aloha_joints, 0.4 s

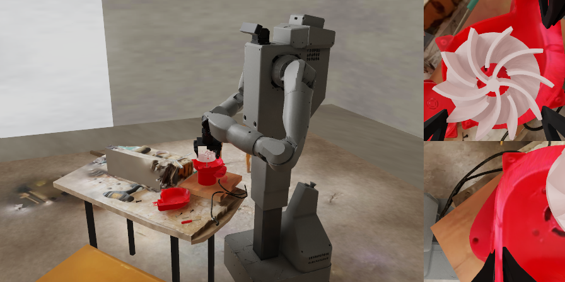R joints 13 -48 28 127 7 -29 56, 283 -79 162, 0 67 -75, 100 1 1, 7. L joints 36 41 -63 -120 -21 51 78, 376 7 219, -6 -30 -95, -97 25 -2, 88. Camera 967 1697 949, -32 -88 -34, -94 34 0
[0.625, 0.720, -1.101, -2.092, -0.361, 0.892, 1.360, 0.98, 0.221, -0.835, 0.485, 2.209, 0.117, -0.501, 0.981, 0.08]

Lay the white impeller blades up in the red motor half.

[0.616, 0.717, -1.105, -2.095, -0.363, 0.894, 1.363, 0.86, 0.221, -0.835, 0.485, 2.209, 0.117, -0.501, 0.981, 0.00]
